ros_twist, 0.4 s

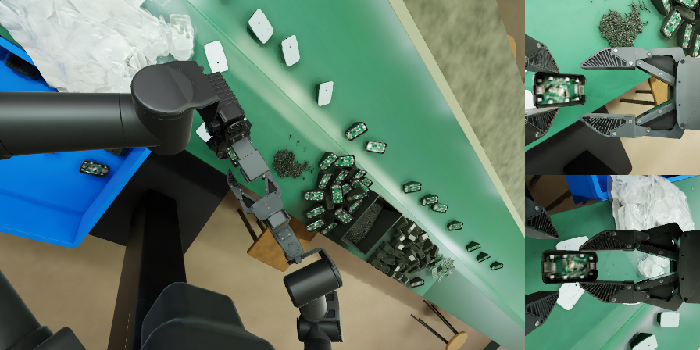R 279 25 97, 32 66 -68, 90 -43 1, 62. L 298 75 102, -26 -56 -78, -91 42 0, 42. Camera 350 312 714, -9 -50 -86, 60 -72 35

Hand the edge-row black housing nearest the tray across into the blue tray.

right_twist: {linear: {x: -0.035, y: -0.097, z: 0.041}, angular: {x: 0.00, y: -0.02, z: -0.27}}
right_gripper: {position: 0.063}
left_twist: {linear: {x: -0.074, y: 0.096, z: -0.014}, angular: {x: -0.01, y: 0.02, z: 0.22}}
left_gripper: {position: 0.000}
